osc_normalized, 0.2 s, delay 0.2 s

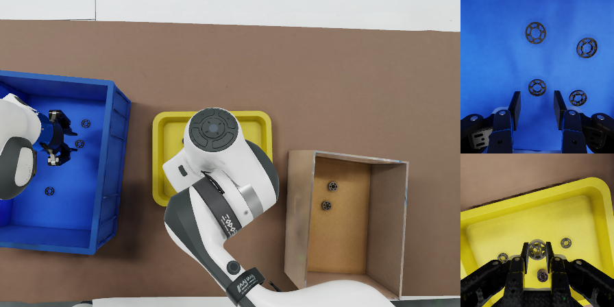R 464 28 119, -17 5 -98, 24 97 1, 25. L 553 398 48, -1 0 -100, 100 2 -1, 40. Camera 457 2 862, 8 -4 -100, 0 -100 4

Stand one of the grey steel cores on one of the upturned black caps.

[0.029, 0.062, -0.049, -0.004, 0.001, 0.034, 1.00, 0.000, 0.000, 0.000, 0.000, 0.000, 0.000, 0.10]
